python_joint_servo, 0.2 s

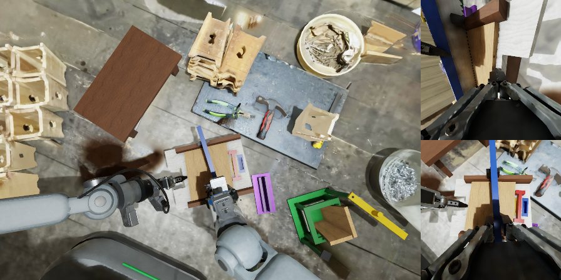R joints 10 44 -91 112 93 -20 33, 378 -79 190, 33 29 -90, 67 -75 0, 14. L joints 49 -43 40 -101 56 7 19, 343 20 126, 43 -56 -70, -43 56 -71, 0. Camera 423 -39 1003, 8 4 -100, 41 -91 0
right.servo_j([0.174, 0.773, -1.590, 1.955, 1.623, -0.342, 0.569])
right.gripper.move(0.014)
left.servo_j([0.855, -0.749, 0.691, -1.768, 0.985, 0.123, 0.323])
left.gripper.move(0.000)

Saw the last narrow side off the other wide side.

right.servo_j([0.167, 0.744, -1.611, 1.975, 1.606, -0.339, 0.568])
right.gripper.move(0.000)
